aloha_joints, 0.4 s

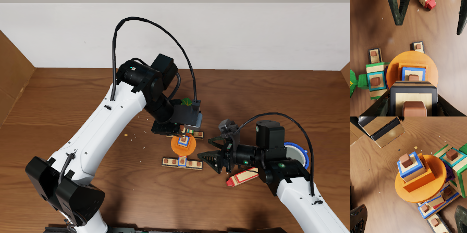R joints 9 67 39 -18 -55 -9, 259 -76 187, 28 87 -41, 74 -47 -47, 79. L joints -29 109 112 -86 28 74, 299 6 234, -10 -46 -88, -97 23 0, 32. Camera 54 4 754, 49 3 -87, 3 -100 -2
[-0.503, 1.895, 1.954, -1.493, 0.482, 1.290, 0.35, 0.149, 1.177, 0.678, -0.310, -0.966, -0.160, 0.87]

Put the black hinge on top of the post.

[-0.494, 1.907, 1.924, -1.468, 0.519, 1.311, 0.00, 0.149, 1.177, 0.678, -0.310, -0.966, -0.160, 0.88]
